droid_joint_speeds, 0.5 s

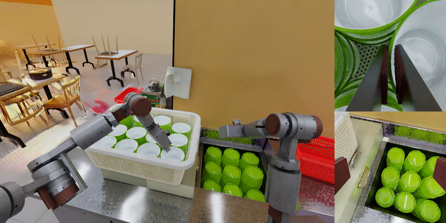R joints 142 -94 -88 -104 -5 109 -3, 614 -285 311, 73 0 -68, 1 -100 0, 84. L joints -149 -101 143 -65 -50 84 2, 620 -2 224, 10 -43 -90, -86 -49 13, 5. Torso joints 28. Base. Camera 53 3 751, 87 -1 -50, -1 -100 0

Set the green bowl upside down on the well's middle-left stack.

[0.00, 0.00, 0.00, 0.00, 0.00, 0.00, 0.00, 0.00, -0.06, 0.00, -0.02, 0.00, -0.03, 0.04, -0.01, 1.00, 0.000, 0.000, 0.000, 0.000]
